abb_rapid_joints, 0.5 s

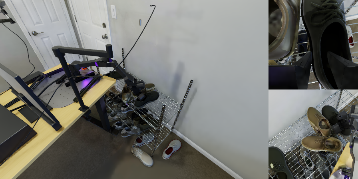R joints -72 167 117 -19 -18 -39, 223 -517 -194, 40 -22 -89, -50 -87 -1, 28. Camera -517 -847 610, 66 35 -67, 46 -89 0
MoveAbsJ [-72.1,167.1,117.0,-19.4,-18.0,-39.0], vmax, fine, tool0;
g_MoveTo 27.7;

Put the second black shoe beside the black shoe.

MoveAbsJ [-70.6,178.7,131.9,-22.2,-17.4,-37.6], vmax, fine, tool0;
g_MoveTo 0.0;
